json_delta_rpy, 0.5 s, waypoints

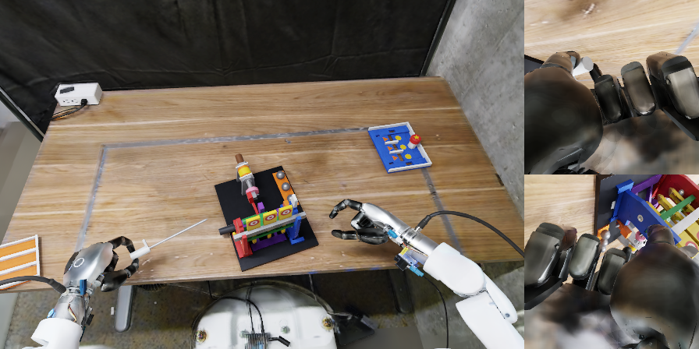R 369 -177 121, 6 90 -42, -98 14 16, 36, tips -20 -143 240, -19 -188 241, 3 -143 142, 23 -147 143, 40 -148 124. L 348 316 93, 34 -39 -85, 88 44 15, 15, tips -40 154 229, -41 178 229, -19 151 138, 1 153 133, 18 163 120. Camera 34 36 875, 55 -5 -83, -10 -100 0

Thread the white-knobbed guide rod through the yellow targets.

{"right": {"position": {"x": 0.1, "y": 0.0, "z": 0.1}, "grip": 0.40, "thumb": {"thumb_x": 0.3, "thumb_y": -0.7, "thumb_z": -0.1}, "index": {"index_x": 0.1, "index_y": 0.4, "index_z": -0.1}, "middle": {"middle_x": -0.1, "middle_y": -0.1, "middle_z": -0.1}, "ring": {"ring_x": 0.0, "ring_y": 0.1, "ring_z": 0.1}}, "left": {"position": {"x": -33.3, "y": -40.9, "z": -9.2}, "rotation": {"roll": 1.5, "pitch": -1.0, "yaw": -9.3}, "grip": 0.00, "thumb": {"thumb_x": -0.3, "thumb_y": -0.5, "thumb_z": 0.3}, "middle": {"middle_x": 0.1, "middle_y": -0.1, "middle_z": 0.1}}}
